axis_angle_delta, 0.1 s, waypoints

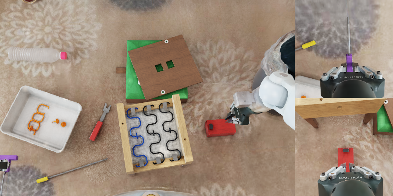R 439 -259 111, -3 25 -97, 99 13 0, 10. L 264 528 48, 18 0 -98, -4 100 0, 16. Camera 106 14 1238, 34 1 -94, 4 -100 0

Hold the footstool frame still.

right position: -0.1 -0.1 -1.5; rotation: 0.04 0.96 -0.27 0.1; gripper: 0.9
left position: -0.1 0.3 -3.0; rotation: 0.93 -0.04 -0.37 0.3; gripper: 0.1
